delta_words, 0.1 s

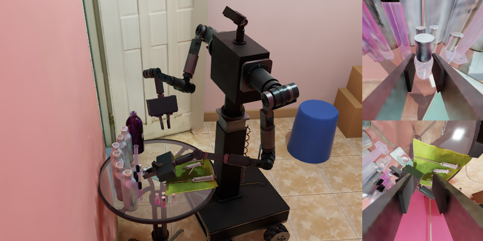R -81 1100 1552, 15 88 -44, 91 6 41, 28. L -178 1270 1372, -91 40 -9, -10 0 100, 22. Camera 1303, 0 56 83, 100 0 0

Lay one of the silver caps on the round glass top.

R right 1 down 1 away 1 tipaway 0 close 2 L right 14 up 20 away 5 cw 4 tipright 1 close 12
